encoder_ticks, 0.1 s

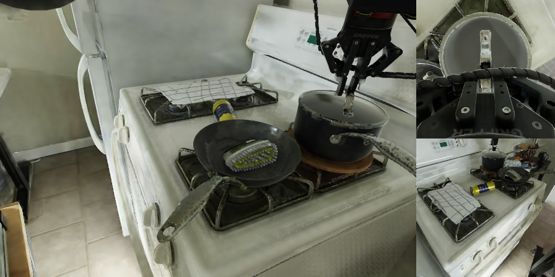R joints -19 42 14 -52 -10 94 -49, 734 -152 180, 0 0 -100, 64 -77 0, 16. Camera 234 -372 351, 51 68 -53, 81 -59 3
1830,2528,2207,1451,1938,3120,1493,16

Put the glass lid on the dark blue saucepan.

1831,2529,2206,1453,1937,3119,1493,4
